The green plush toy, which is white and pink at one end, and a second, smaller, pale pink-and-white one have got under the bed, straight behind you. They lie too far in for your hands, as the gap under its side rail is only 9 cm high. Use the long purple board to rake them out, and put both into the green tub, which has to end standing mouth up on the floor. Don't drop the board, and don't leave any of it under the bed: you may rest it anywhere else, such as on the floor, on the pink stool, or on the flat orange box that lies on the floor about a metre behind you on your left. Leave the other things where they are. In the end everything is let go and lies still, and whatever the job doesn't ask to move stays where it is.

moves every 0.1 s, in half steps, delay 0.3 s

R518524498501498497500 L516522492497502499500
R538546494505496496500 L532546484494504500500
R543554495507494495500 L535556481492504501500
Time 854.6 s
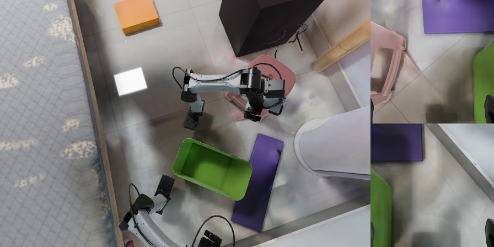C579 R529688158544588481463499407098 L585689299543588482462499408098

R548556502508492493500 L536560476490506502500
R553562504510492492500 L540562475489506500500
R550560509511492494500 L536560476490508502500
R548564510512492493500 L533564475488508502500
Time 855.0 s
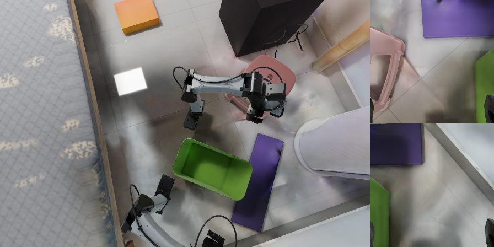C579 R535697155547586481464500407098 L591696297545587479461498408098

R552564509512492491500 L535566474487508500500
R548562510512492491500 L531564474487508500500
R547566512512490493500 L531568474490510502500
R550566514512490491500 L533568473489510500500
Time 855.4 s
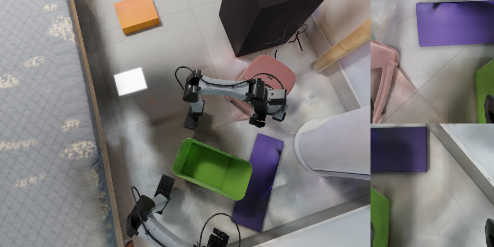C579 R542706154550585485467503406098 L598706294545585474459495409098

R546564515512490491500 L530566476489508500500
R544568516512492493500 L525570476488510502500
R546568515514492491500 L527570475487510500500
R544566516512492491500 L526566478489510500500
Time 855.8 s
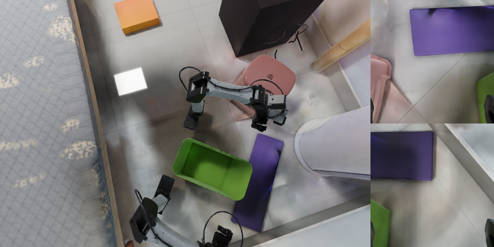C579 R549717153554583489470507405098 L604717290546583469456491411098

R541570519514492493500 L524570478489508500500
R541570519512490491500 L526572478489508498500
R539568520512492491500 L520570480489508500500
R538572522512490493500 L518576479488508502500
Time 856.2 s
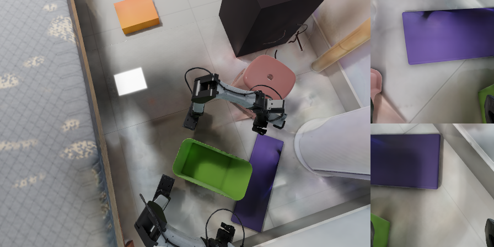C579 R556729152558581493473510404098 L610728287546581463453487413098

R540574522514490491500 L520574478487510499500
R537570520512490491500 L518570480487508500500
R534574524514492493500 L515576482487508500500
R537574525514490491500 L517576481487508499500
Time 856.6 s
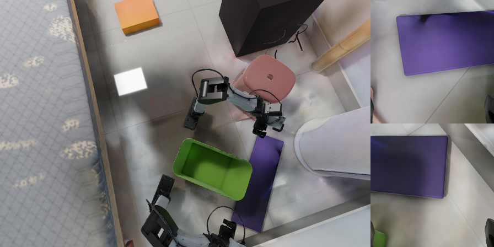C579 R563740152563578496477514404098 L615739284548577458450485415098

R532570524512492491500 L513574484487508500500
R527576528512490491500 L510578488487506500500
R529572528512490491500 L514574491487506499500
R527572528512490491500 L511572494487506500500
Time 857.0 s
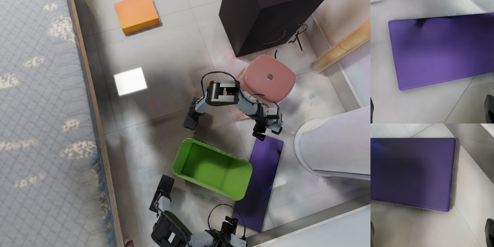C579 R569752153568574500481517403098 L620751281549573452447482417098

R518550525513494495500 L503552497490506502500
R513540525511494496500 L501540497490504502500
R516532522508494493500 L504532499490504497500
R516534522509494495500 L504536500491504499500
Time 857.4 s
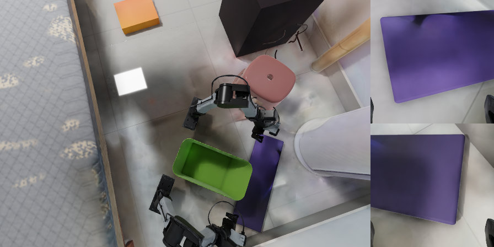C579 R573764154571570504485520403098 L623763279549570448445479419098

R509538524510494498500 L499538503492504503500
R509528520509494497500 L499530503492504503500
R509522520507494495500 L503520501493504498500
R509520520507494495500 L504518500493504498500
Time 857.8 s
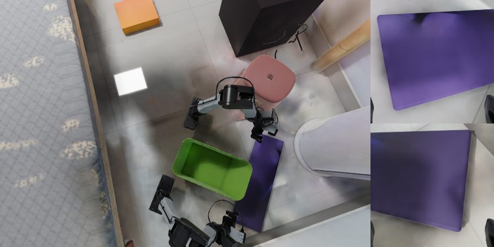C579 R575769155573568506487522403098 L625768279550567445443477421098

R509520520508494497500 L503518501495504498500
R508522521508494497500 L503520501496504500500
R509516518506496498500 L503514501495504498500
R508510516506496498500 L503508501
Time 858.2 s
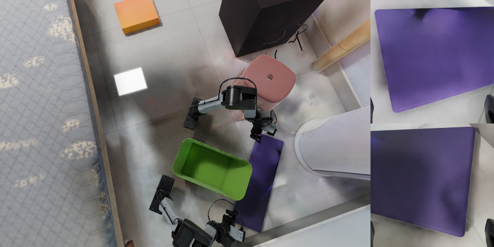C579 R577773155575566507488523403098 L625772279549566443443475422098

R506506517506496498500 L503502501
R506504515506496498500
R506504515506496498500
R506504515506496500500
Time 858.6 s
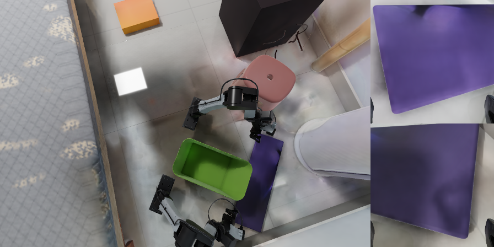C579 R577775156575566508489524404098 L625774279549565442443474422098

R505504513504496500500
R504502511
R505498507
R503498503
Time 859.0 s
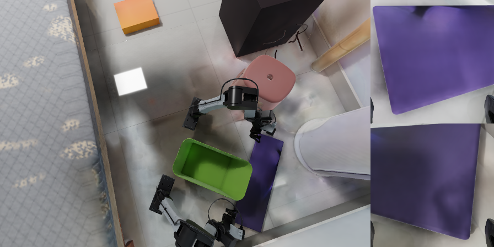C579 R577775157575565509489525404098 L625774279549565441442474423098

hold
hold
hold
R503498497
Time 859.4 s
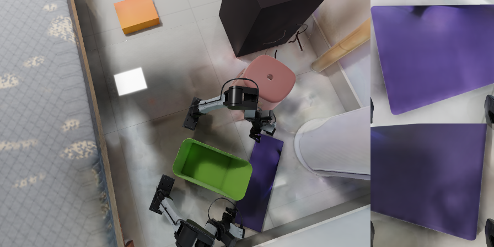C579 R577775158575565510491526404098 L625774279549564441441474423098

R503498497
R503496497
R505496496
R505496496
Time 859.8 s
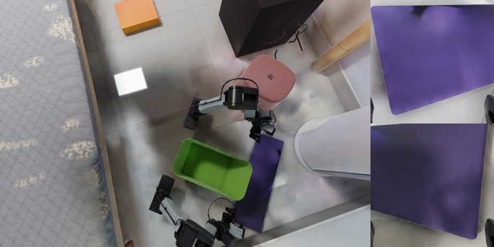C579 R577776158575566511491527404098 L625774279549564441441474423098

R503498497
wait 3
R495520498499500498500 L499522498
R492538495498500494500 L494546496499500496500
R494554496 L493564494
R492564501 L489570493500500506500
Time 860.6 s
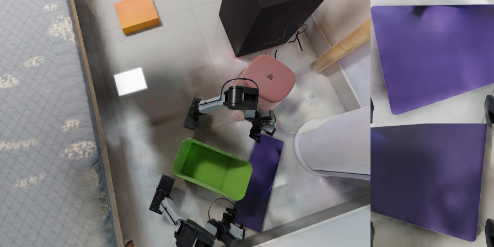C579 R578776158575565510491526404098 L626774279550563441441475424098

R492554503 L486556492501500508500
R497534499 L494536489
R506510498 L501514487
R509500501 L501506487
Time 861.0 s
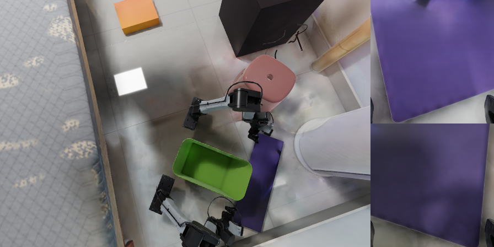C579 R577786158576565511491526404098 L625785279550563441441475424098

R510498511501498497500 L496502478498500501500
R509498520503496497500 L491500469497504503500
R508496527505494496500 L483500466496506506500
R508494533507490495500 L480502469494508507500
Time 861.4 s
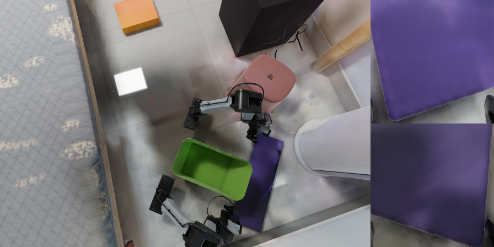C579 R578787158576564511492526404098 L626786279550562440441475424098

R507494536508488497500 L481500471492508507500
R505494537508488497500 L479500472492508507500
R505492543509486495500 L475500467490510508500
R507492549511484494500 L471498462490512508500
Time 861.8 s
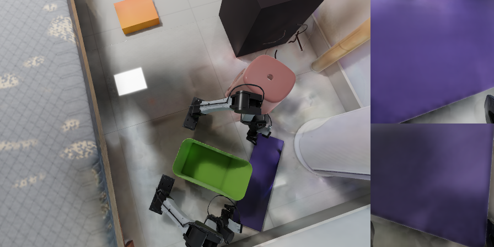C579 R579787159576564511492527404098 L625786276549562439439475425098

R507492555513482495500 L469498456488514509500
R507492553513482495500 L470498458488514509500
R507490553511482494500 L470498458488514509500
R507490553511482494500 L470498458488514509500
R507492553511480496500 L470498458488514509500
R507492553511482496500 L470498458488514509500
R507492553511482494500 L470498460488514509500
R507492553511482494500 L470498460488514509500
R507492553511482494500 L470498460488514509500
R503496531506490498500 L484502480494506507500
R501500508500498500500 L499504503499496503500
R499502496499500498500 L504508511501496502500
R494506485497502499500 L508512521503494503500
R495508487 L507514519503494503500
R495512487 L503516514
R498508490 L501514508
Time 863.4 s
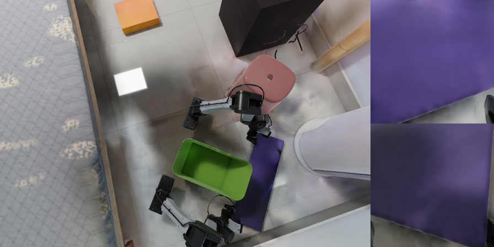C579 R579788159576564511492526404098 L625786276550562439439474425098

R499504492 L500512504
R503498501499500498500 L494508496501500502500
R504496511501496497500 L490506489497502503500
R505494526505492496500 L481506477493508505500
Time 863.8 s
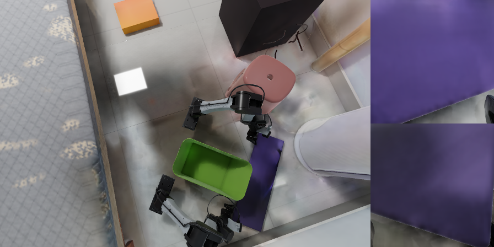C579 R578789160576564512492527404098 L625787277550562439440474424098

R508492540507486495500 L472504465492512507500
R509490552511482494500 L465500457488516509500
R510486562512478491500 L460496449486520507500
R514472561512476491500 L464482447485522506500
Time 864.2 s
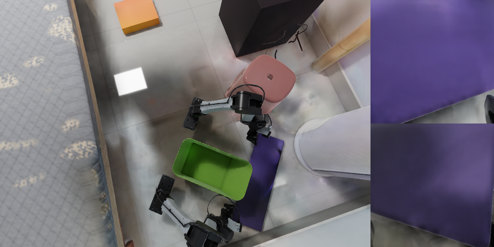C579 R579789160576564512492527404098 L626787277550562439440474424098

R518458560511476490500 L467468446485522506500
R519444557510476488500 L469456445485522506500
R519432557510476488500 L471444445484522504500
R521434556510476488500 L471446445484522502500
R523436556509476484500 L475448443482522498500
R524440555508476482500 L475452443482522498500
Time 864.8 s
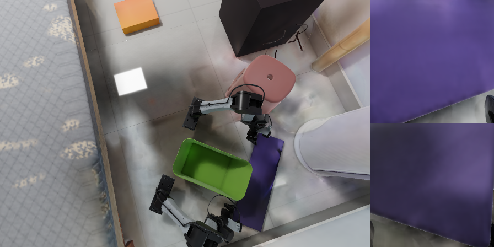C579 R578789160575565512492528404099 L625787277549563440440474424098

R524440555508476482500 L473452444482522498500
R524442555508476482500 L475452443482522498500
R524442555508476482500 L473452444482522498500
R524442555508476482500 L473452444482522498500
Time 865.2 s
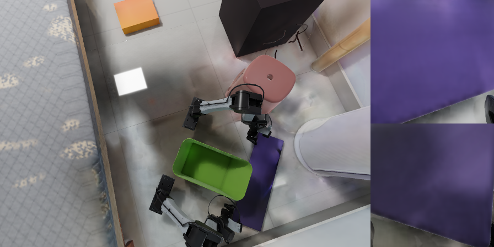C579 R578788160574566513491529405099 L625787277548564440441473424098

R524440555508476482500 L473452444482522498500
R524416555509476484500 L473432444483522500500
R524390555510476486500 L473410444484522502500
R528366554510476488500 L477384442485522506500
R534352551510476488500 L482372440487522505500
R539348548512476493500 L490364438488522509500
R543372546510476486500 L494388436485522501500
R544370544510478486500 L496386436486522503500
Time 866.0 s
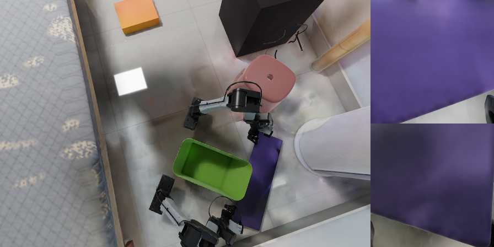C579 R576782161570570515489531406099 L624780277544568441443470423099

R534372547514478497500 L485386437490522514500
R532358548517480505500 L486372439492520520500
R543368542511480490500 L496384436488520502500
R545370541510480488500 L497384433487520500500
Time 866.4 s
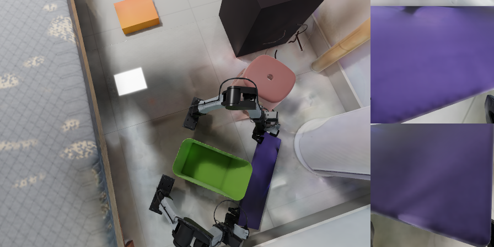C579 R577771161562576519486534407099 L624770278536574443447466422099

R532376546515482499500 L485388437490520514500
R527374545517482505500 L484384440492518520500
R535374543518482502500 L492384437491518516500
R531396544518484504500 L488408438492516518500
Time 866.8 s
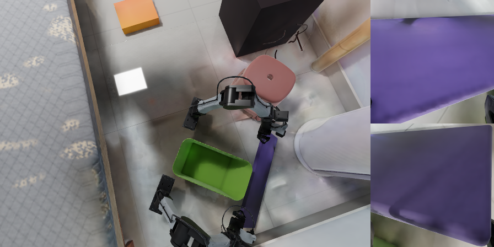C579 R577759162549584524480538410099 L623758278523582448453463420099

R527426543519486506500 L485434442493516522500
R519462535517488506500 L487470460497510520500
R507488506510496509500 L498498494504502516500
R486518492503500508500 L492518514505500509500
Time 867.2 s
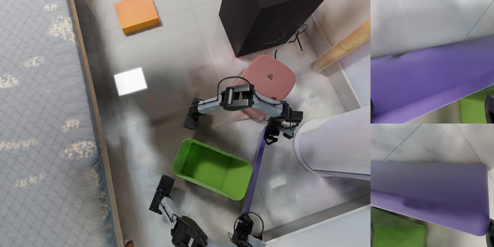C579 R579744165540586531479542412099 L622744272511584447454457422099

R477530489 L485526518506498504500
R473526491 L485520518
R466520493 L474518522504498500500
R467508491494502496500 L477510523
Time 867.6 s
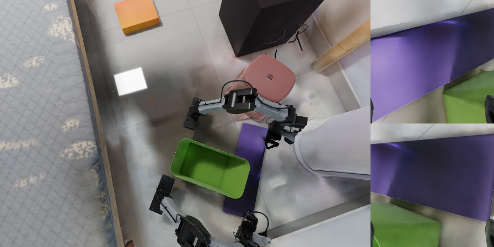C579 R581743170535585539481547414099 L620744268501584446455453424099

R467500491494502496500 L475500524502498495500
R469484490493502492500 L481482524500498489500
R474476486491502488500 L486472524500498487500
R472476487492502490500 L483472523500500487500
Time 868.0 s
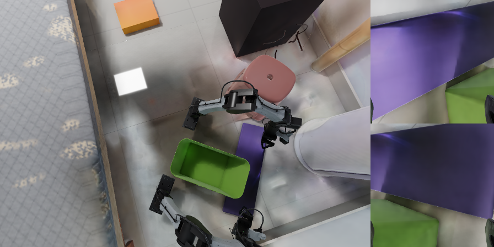C579 R578749171532586541480548415099 L617750269498585447457452424099

R476480487493502492500 L486476520500500489500
R476482487493502492500 L484480521501500491500
R474482488493502494500 L484480521501500491500
R478480487493502494500 L488478519502498493500
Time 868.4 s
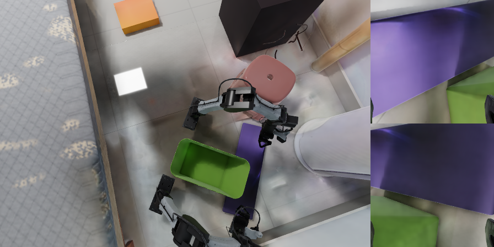C579 R575749173534585540481548414099 L614751271500584447456452424099

R484478485493502494500 L495476515502498493500
R487480483493502494500 L499476513501500491500
R487480483493502494500 L499476513502500493500
R487480483493502494500 L499476513502498493500
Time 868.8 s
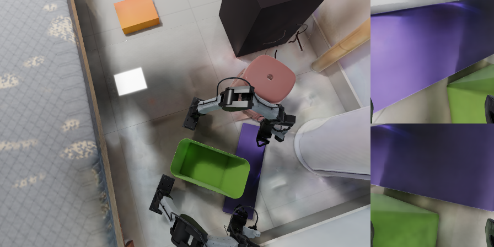C579 R573750174534585540481548414099 L612751272500584446456452424099

R487480483493502494500 L499476513502498493500
R492482484495502493500 L499482513502498493500
R494492485 L499492509
R495500491 L498502507
R497504497 L500504504
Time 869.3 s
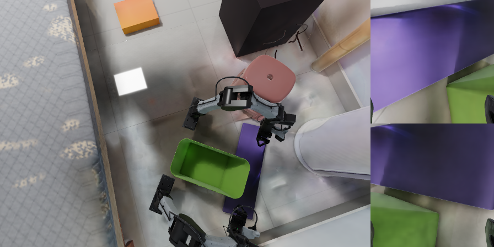C579 R572748173536585539482547414099 L612748272503584446455453424099

L501504504
hold
hold
hold
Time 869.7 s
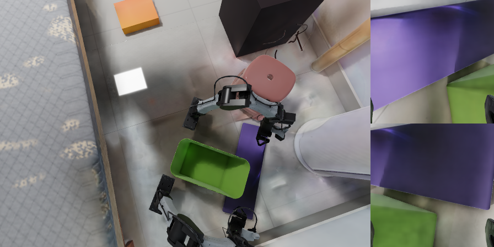C579 R571747172537585538482547413099 L612748273503584446455453424099

hold
hold
R506528493495500493500 L507526512499498492500
R512554487493500486500 L513552525499494485500
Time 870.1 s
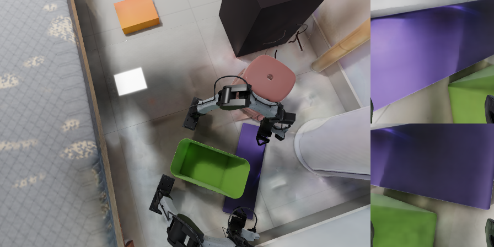C579 R571747172537585538482547413099 L612748273504585447455454424099

R507570489494500485500 L508566533499492485500
R499576492494498485500 L499570539499492485500
R496582495494498485500 L496570540498492482500
R492584501497496486500 L491564540498492482500
R483588506498496488500 L480560544498492482500
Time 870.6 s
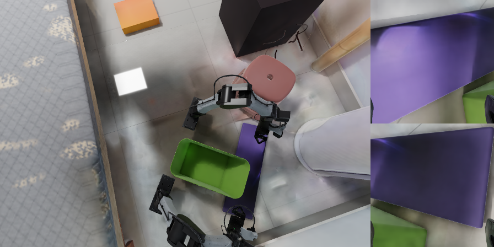C579 R575754169547582533488543411099 L615756277515583446453458422099

R476594511497496486500 L473558544498492477500
R469594515500496489500 L470552541499492479500
R463592520500494489500 L459550540499492479500
R463586520500494489500 L456546537499492479500
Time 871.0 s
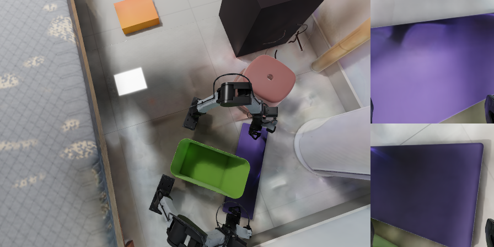C579 R576763167560575526495537407099 L615768285531579447451465420099

R463574520502494493500 L458540530499494485500
R467574521505494496500 L466542517496498489500
R476568517507494495500 L476546509494500489500
R479568518508494497500 L471558502492502496500
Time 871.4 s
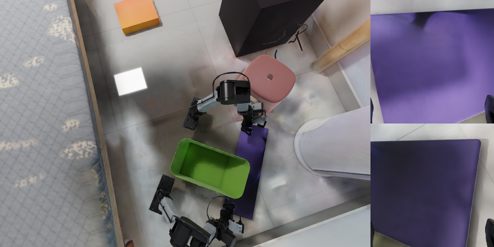C579 R572773167570567523501531405099 L609776294548572450452474417099

R480556520510494503500 L464554496493504509500
R483548519508494504500 L472546493493506509500
R488542515507494502500 L484536491492506503500
R488546513507494502500 L482542492492506503500
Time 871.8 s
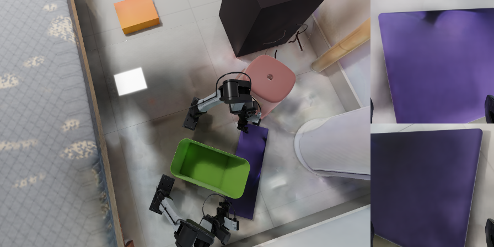C579 R570779167574563522503530405099 L608779296556566450451478416099

R484548514508496504500 L478544491492506507500
R484546514508496504500 L479542490492506507500
R485544516508496504500 L482538492493506505500
R487544516510496503500 L484538491493504505500
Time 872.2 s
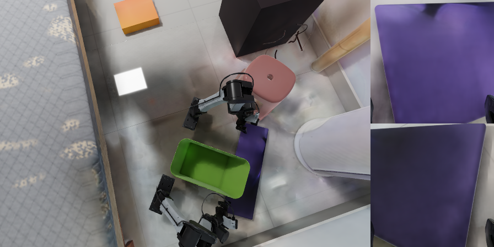C579 R570782167575561523505529405099 L608783296557564448449478417099

R485540516508496504500 L482532492493504505500
R485534516508496505500 L481528490495504508500
R487528516508496505500 L482522492495504508500
R488526513508496505500 L484520491495504508500
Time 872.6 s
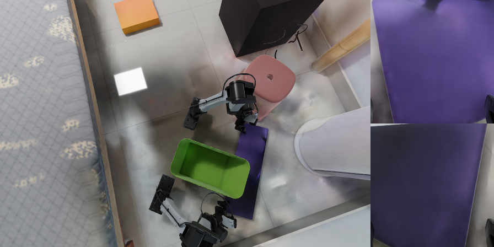C579 R570785168577560524507529405099 L608786296558562447448478417099

R488528513507496506500 L484520491495504508500
R490528512507496506500 L484522491495504508500
R491522512507498506500 L486518492496502508500
R498510507 L494510496
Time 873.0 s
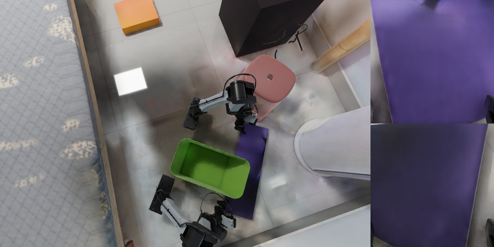C579 R569785168577559524507530405099 L607786296557562447448478418099

R501504504 L499504498
hold
hold
hold
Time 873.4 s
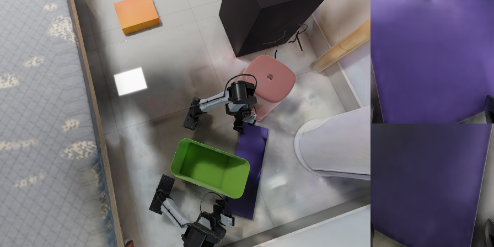C579 R568788169575560527507532406099 L605788295555563445447475419099

R504498499
hold
L504498500
hold
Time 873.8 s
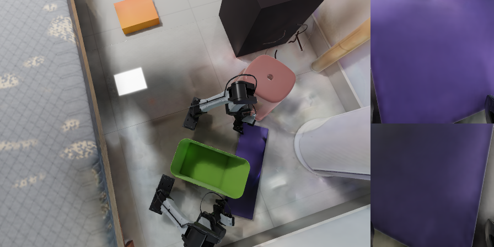C579 R568788169575561527507533406099 L605789295554563445447474419099

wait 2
R500500504 L493500494
R498502511 L485502488
R498500529504494499500 L476500475494506502500
R496498546508488497500 L462504461491512505500
R492496558511482496500 L457500454486516507500
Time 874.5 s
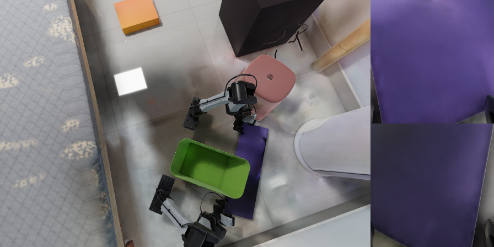C579 R568788169575561527507533406099 L606788295555563445447475419099

R489494564516478496500 L457496454483518506500
R484492572519474495500 L450494446479524508500
R482488585523468494500 L442490436476530509500
R488478583526464488500 L449480431472534504500
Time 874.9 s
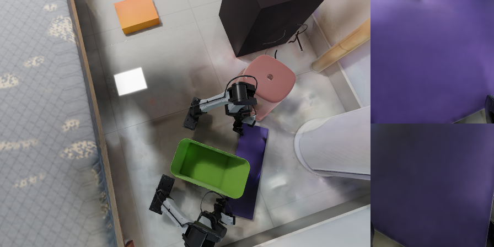C579 R569788171575559529509534406099 L604788293554562443446474420099

R494466581525460482500 L457468429468538501500
R503454571526458478500 L469456422464542496500
R515444563522458473500 L483444414462546490500
R520440559515456467500 L489440406464550483500
R519440557510456462500 L489442402469552479500
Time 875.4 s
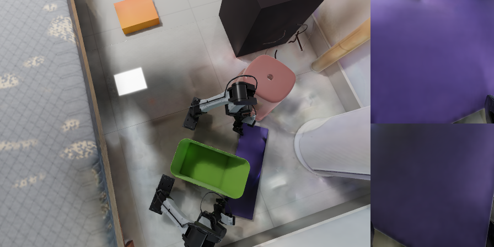C579 R569787171575558530510536407099 L605788293554561442445473421099

R518446555500456460500 L487448396475552473500
R521450552493456458500 L485454390482554468500
R523456551485454459500 L485462388488556466500
R524458553479454459500 L486466388491556463500
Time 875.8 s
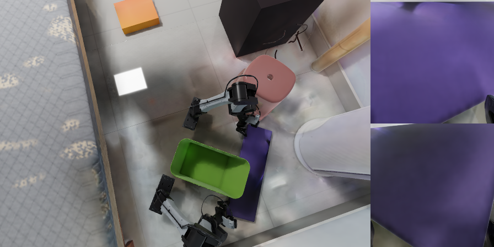C579 R572784168579552533516535407099 L610783290554554435437474427099

R526462554471454457500 L488470387497556458500
R529466555465456457500 L486474388501554457500
R531472557461458459500 L485480388506554453500
R532476559458460460500 L483484389508552452500
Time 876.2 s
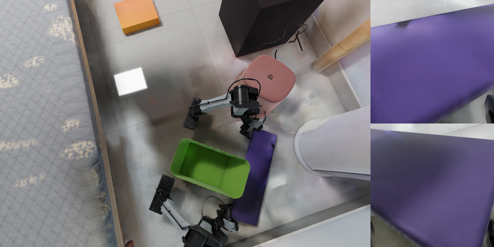C579 R575781163584546529523519404099 L617780283556546431427489432099

R534480562457464465500 L480488392509548454500
R535480566459466468500 L477490398508544457500
R529478574471466474500 L467490410504540471500
R532476576479468478484 L468488414499536479484
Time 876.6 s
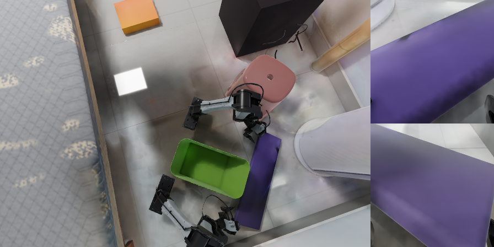C579 R579781158589540520525494403099 L624779277561540432422513438099

R534472575484472478484 L471484415496532482484
R536470576485472478491 L469484409494532483491
R529474585489468483500 L458486409494536489500
R529474585494470485485 L458488413491534493486
